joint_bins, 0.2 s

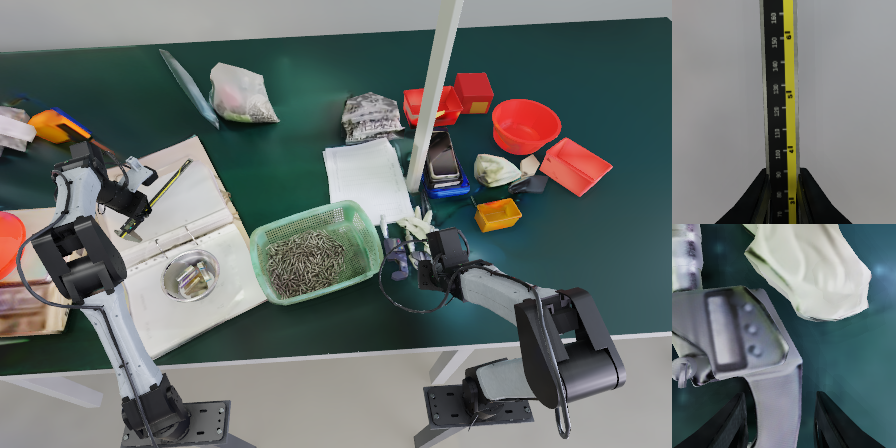R joints 12 79 31 -13 8 15, 293 -274 19, 49 -4 -87, -9 -100 0, 37. L joints 21 139 126 -62 16 50, 514 459 65, 33 -17 -93, -51 -86 -3, 16. Camera -134 -27 882, 57 -2 -82, -6 -100 -2

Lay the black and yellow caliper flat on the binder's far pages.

128 128 128 128 128 128 100 128 129 130 127 128 128 0
